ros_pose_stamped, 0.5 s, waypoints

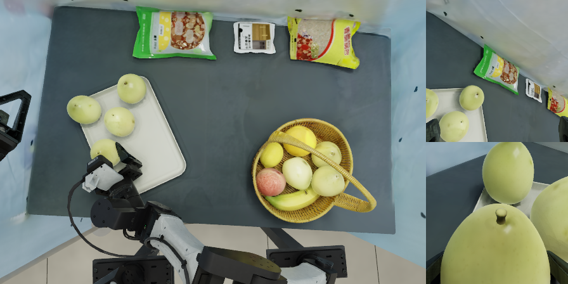R 310 281 48, 81 49 -34, 54 -83 9, 73. L 368 316 332, 80 -27 -53, 13 -79 60, 92. Camera 268 24 711, 10 -3 -99, -5 -100 2
right_pose: {position: {x: 0.3101, y: 0.2807, z: 0.0483}, orientation: {x: -0.775, y: -0.258, z: -0.562, w: 0.127}}
right_gripper: {position: 0.0734}
left_pose: {position: {x: 0.3676, y: 0.3161, z: 0.3322}, orientation: {x: 0.851, y: 0.201, z: 0.412, w: 0.257}}
left_gripper: {position: 0.0920}

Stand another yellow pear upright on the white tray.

right_pose: {position: {x: 0.3086, y: 0.2778, z: 0.0445}, orientation: {x: -0.777, y: -0.261, z: -0.560, w: 0.120}}
right_gripper: {position: 0.0678}
left_pose: {position: {x: 0.3672, y: 0.3155, z: 0.3322}, orientation: {x: 0.853, y: 0.202, z: 0.407, w: 0.256}}
left_gripper: {position: 0.0931}
